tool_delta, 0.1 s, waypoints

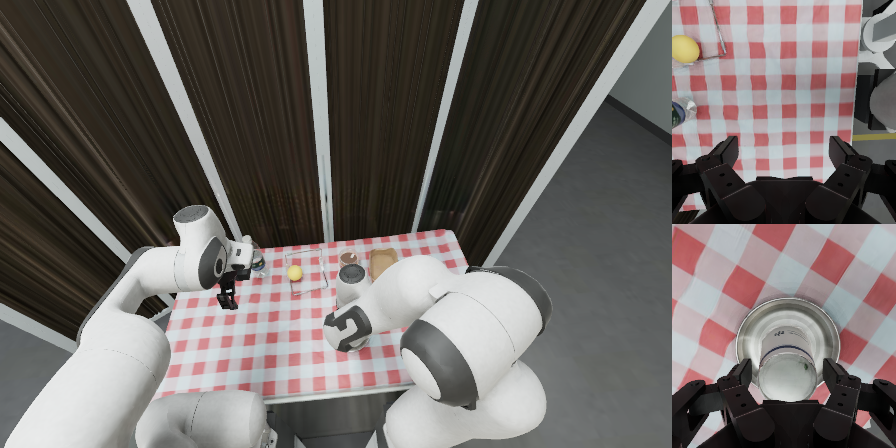R 20 986 409, 0 100 0, 57 0 -82, 68. L -312 766 416, 2 100 -3, 5 -3 -100, 85. Camera 1066, -2 75 66, 100 3 0

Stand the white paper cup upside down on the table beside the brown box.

R499501500500500499488
